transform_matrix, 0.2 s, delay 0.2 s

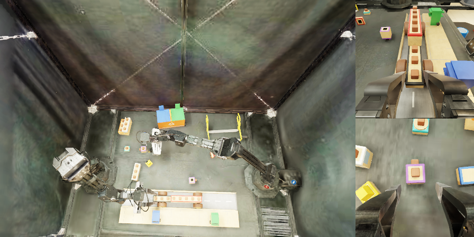R 163 198 51, -7 64 -77, 99 11 0, 51. L -125 129 64, 0 -90 -44, -100 0 1, 31. Camera -224 7 1240, 44 1 -90, 3 -100 0
right matrix: -0.088 0.994 -0.069 0.163 0.763 0.111 0.636 0.198 0.640 0.003 -0.769 0.051; gripper: 0.051
left matrix: 0.013 -1.000 -0.002 -0.125 -0.439 -0.004 -0.899 0.129 0.898 0.012 -0.439 0.064; gripper: 0.031

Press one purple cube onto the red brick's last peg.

right matrix: -0.094 0.993 -0.075 0.153 0.745 0.120 0.656 0.222 0.660 0.006 -0.751 0.032; gripper: 0.052
left matrix: -0.012 -1.000 -0.012 -0.126 -0.440 0.016 -0.898 0.132 0.898 -0.006 -0.440 0.060; gripper: 0.000
